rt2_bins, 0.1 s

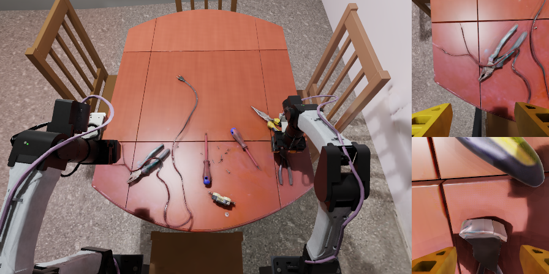R 401 -290 28, -1 0 -100, -3 -100 0, 51. L 283 281 264, 40 0 -92, 0 -100 0, 52. Camera -8 -20 876, 48 3 -88, 1 -100 -3

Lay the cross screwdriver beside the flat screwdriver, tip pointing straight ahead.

0 131 135 135 126 126 129 113 128 128 128 128 128 128 111
